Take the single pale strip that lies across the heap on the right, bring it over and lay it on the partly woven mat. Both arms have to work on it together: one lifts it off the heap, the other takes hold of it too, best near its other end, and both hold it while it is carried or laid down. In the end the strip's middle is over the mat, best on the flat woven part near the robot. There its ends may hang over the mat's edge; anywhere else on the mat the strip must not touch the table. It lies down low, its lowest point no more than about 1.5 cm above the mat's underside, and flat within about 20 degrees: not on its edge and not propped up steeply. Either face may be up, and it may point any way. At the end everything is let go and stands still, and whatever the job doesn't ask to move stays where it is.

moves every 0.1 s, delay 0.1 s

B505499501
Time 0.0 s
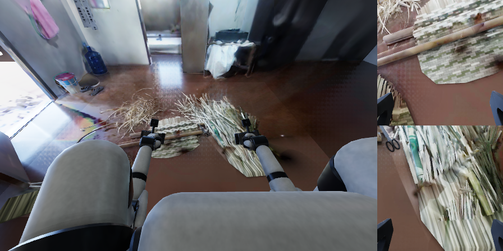C545 R590657384514567573597478502089e578602267 L446655384486566574597522499089e458602268

R498502499 B510497504
R498503498 B514495506
R499502499 B517494507
B518493508
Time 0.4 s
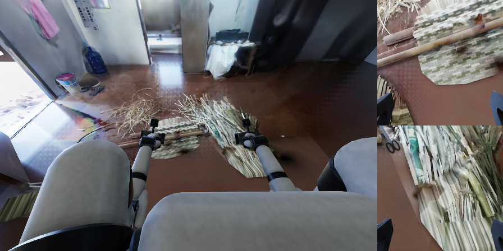C545 R590657384514567573597478502089e578602267 L446655384486566574597522499089e458602268

R499502499 B518493508
B518493508
B518493507
B518493507
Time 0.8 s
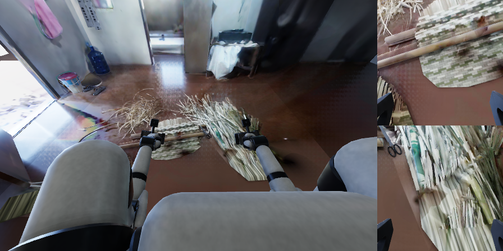C545 R590657384514567573597478502089e578602267 L446655384486566574597522499089e458602268

B518493508
B518493508
B518493508
B519493508
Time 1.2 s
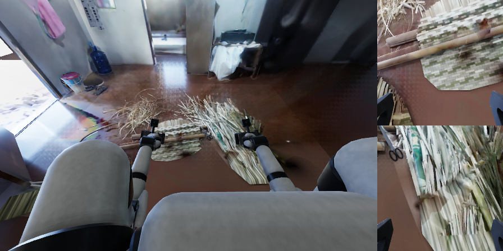C545 R590657384514567573597478502089e578602267 L446655384486566574597522499089e458602268

B519493508
B519493508
B518493508
B518493508
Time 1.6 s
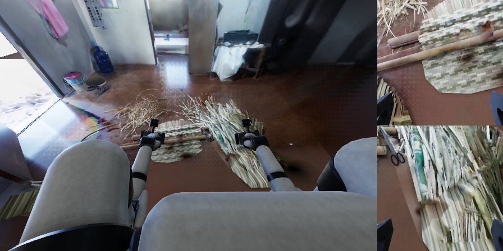C545 R590657384514567573597478502089e578602267 L446655384486566574597522499089e458602268

B518493507
B518493507
B518493508
B518493508
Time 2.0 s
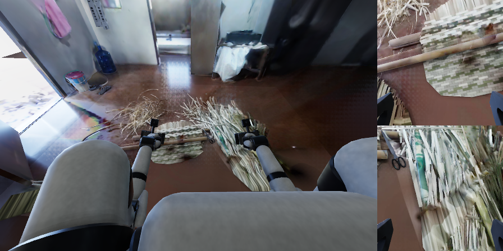C545 R590657384514567573597478502089e578602267 L446655384486566574597522499089e458602267

B518493508
B518493508
B518493508
B518493507
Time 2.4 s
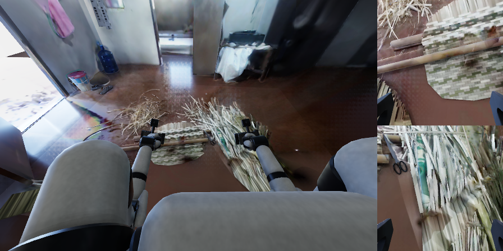C545 R590657384514567573597478502089e578602267 L446655384486566574597522499089e458602268

B518493507
B518493508
B518493508
B518493508
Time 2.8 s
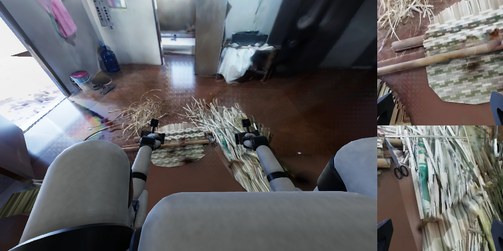C545 R590657384514567573597478502089e578602267 L446655384486566574597522499089e458602268

B518493508
B518493508
B518493508
B518493508
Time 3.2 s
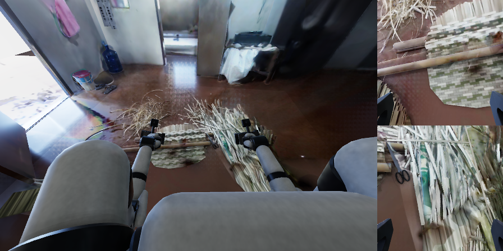C545 R590657384514567573597478502089e578602267 L446655384486566574597522499089e458602268

B518493507
B518493507
B518493508
B518493508
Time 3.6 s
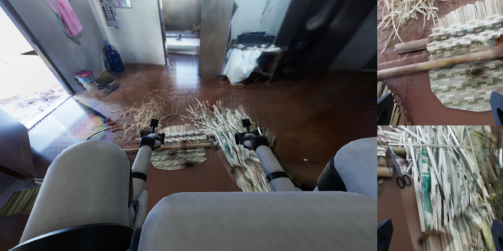C545 R590657384514567573597478502089e578602267 L446655384486566574597522499089e458602268

B518493508
B518493508
B518493507
B518493507
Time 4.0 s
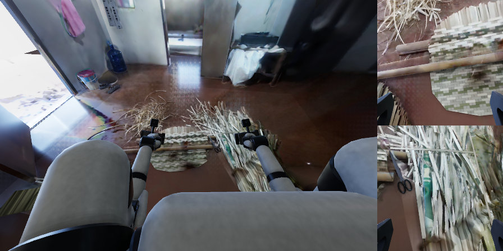C545 R590657384514567573597478502089e578602267 L446655384486566574597522499089e458602268

B518493508
B518492508
B518492508
B518492508
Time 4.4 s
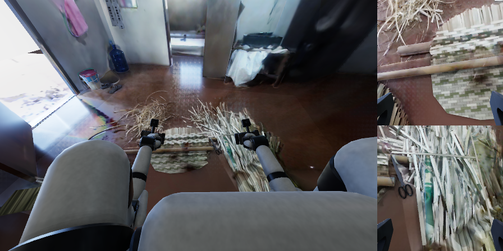C545 R590657384514567573597478502089e578602267 L446655384486566574597522499089e458602268

B518493507
B518493507
B518493508
B518493508
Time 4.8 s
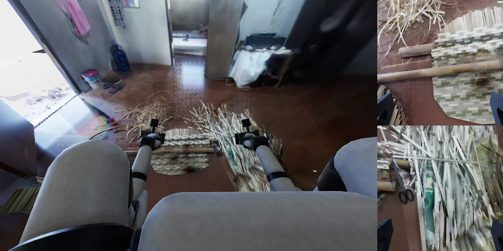C545 R590657384514567573597478502089e578602267 L446655384486566574597522499089e458602268

B518493508
B518493508
B518493508
B518493508
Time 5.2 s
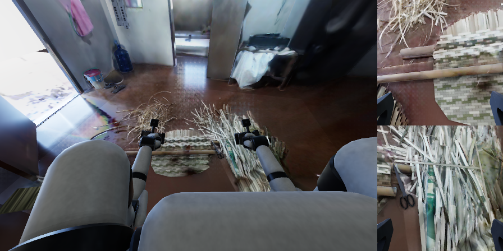C545 R590657384514567573597478502089e578602267 L446655384486566574597522499089e458602268

B518493507
B518493508
B518493508
B518493508
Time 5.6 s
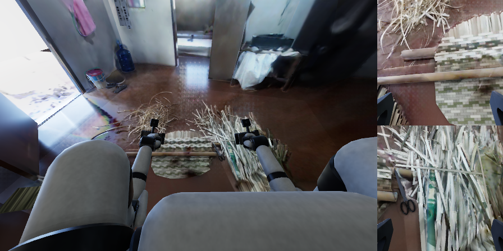C545 R590657384514567573597478502089e578602267 L446655384486566574597522499089e458602268

B518493508
B518493507
B518492507
B518492508
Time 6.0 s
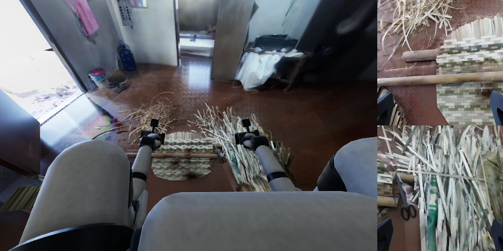C545 R590657384514567573597478502089e578602267 L446655384486566574597522499089e458602268

B518492508
B518493508
B518493508
B518493508
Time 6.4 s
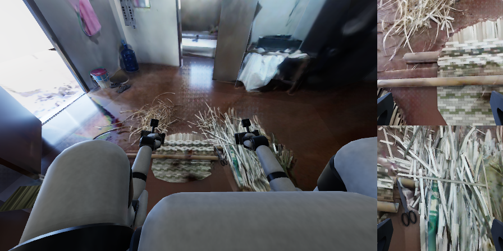C545 R590657384514567573597478502089e578602267 L446655384486566574597522499089e458602268

B518493508
B518493508
B518493507
B518493507
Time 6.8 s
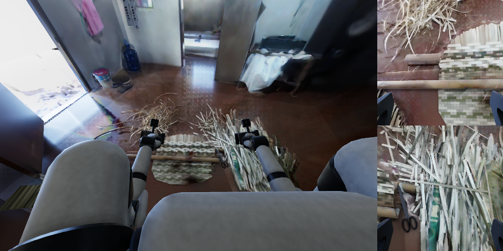C545 R590657384514567573597478502089e578602267 L446655384486566574597522499089e458602268

B518493508
B518493508
B517493508
B517493508
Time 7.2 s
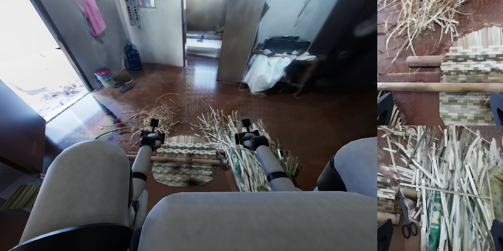C545 R590657384514567573597478502089e578602267 L446655384486566574597522499089e458602268

B517492508
B518492507
B518492507
B518493508
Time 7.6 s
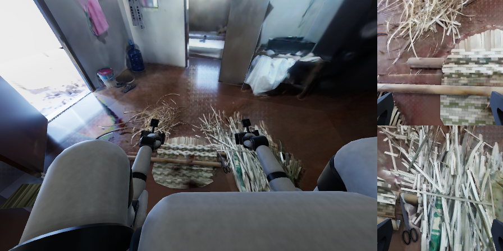C545 R590657384514567573597478502089e578602267 L446655384486566574597522499089e458602267

B518493508
B518493508
B518493508
B518493507
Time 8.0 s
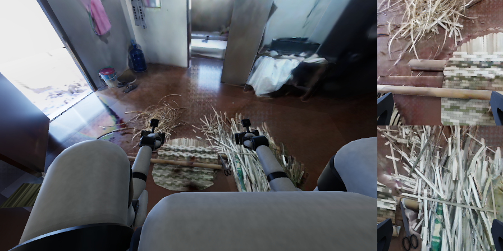C545 R590657384514567573597478502089e578602267 L446655384486566574597522499089e458602268

B518493507
B518493508
B518493508
B518493508
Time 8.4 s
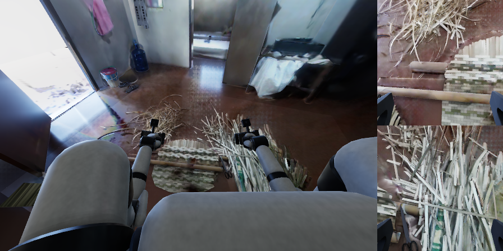C545 R590657384514567573597478502089e578602267 L446655384486566574597522499089e458602268

B518493508
B517493508
B517493508
B518493507
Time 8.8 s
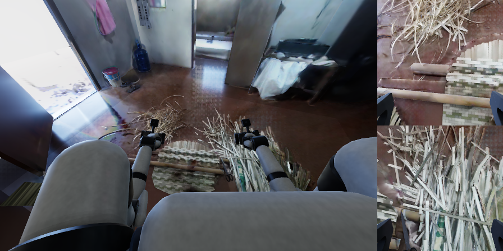C545 R590657384514567573597478502089e578602267 L446655384486566574597522499089e458602268

B518493508
B518493508
B518493508
B518494508
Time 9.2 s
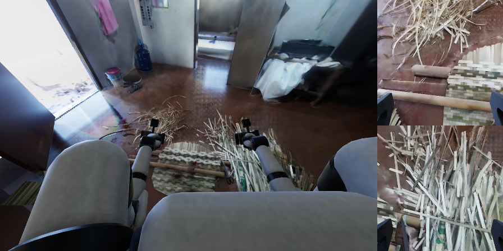C545 R590657384514567573597478502089e578602267 L446655384486566574597522499089e458602268

B518494507
B518494507
B518494508
B518494508
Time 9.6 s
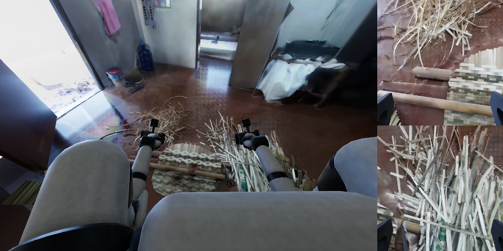C545 R590657384514567573597478502089e578602267 L446655384486566574597522499089e458602268

B519495508
B519495508
B519495508
B519495508
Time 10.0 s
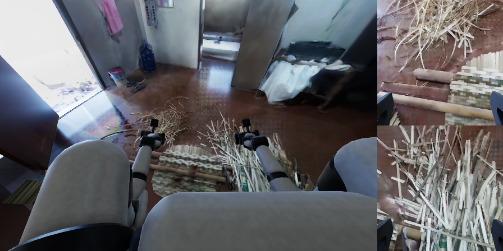C545 R590657384514567573597478502089e578602267 L446655384486566574597522499089e458602267

B518494508
B518494507
B518494507
B519495508
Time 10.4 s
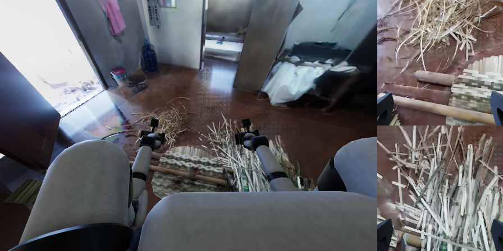C545 R590657384514567573597478502089e578602267 L446655384486566574597522499089e458602268

B519495508
B519495508
B519495508
B518495508
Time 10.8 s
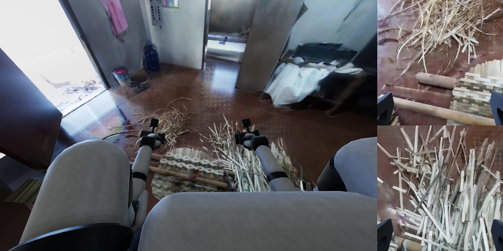C545 R590657384514567573597478502089e578602267 L446655384486566574597522499089e458602268

B518495508
B518495507
B519494507
B519494508
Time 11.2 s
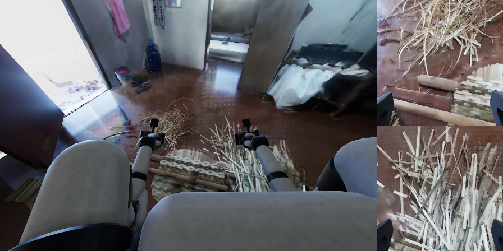C545 R590657384514567573597478502089e578602267 L446655384486566574597522499089e458602268

B519494508
B519494508
B514496505
B509498503
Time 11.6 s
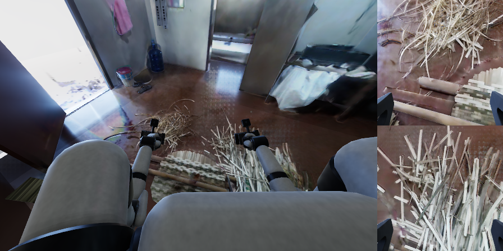C545 R590657384514567573597478502089e578602267 L446655384486566574597522499089e457602267

hold
hold
hold
hold
R505505497498497499460 L505504498498504501460
